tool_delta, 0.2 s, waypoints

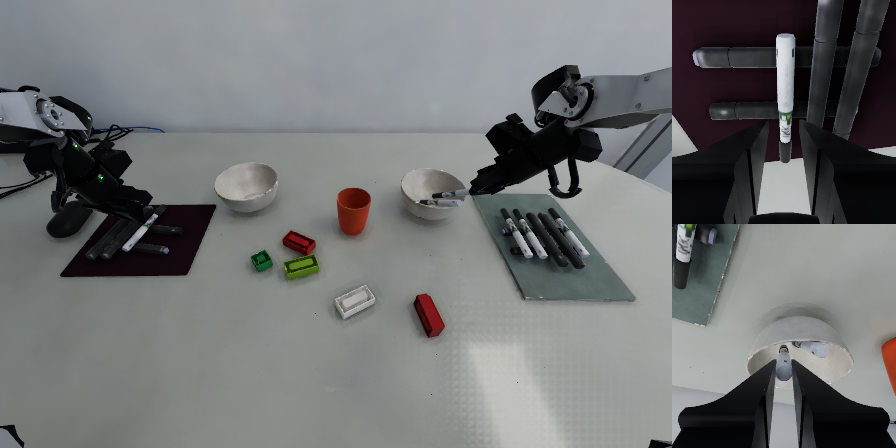R 284 346 435, -24 88 42, -87 0 -50, 13. L -417 399 409, 2 98 22, -99 -1 16, 24. Camera 463, 0 71 70, 100 0 0

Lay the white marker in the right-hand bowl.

R500502506501502502487 L504501507501501500501
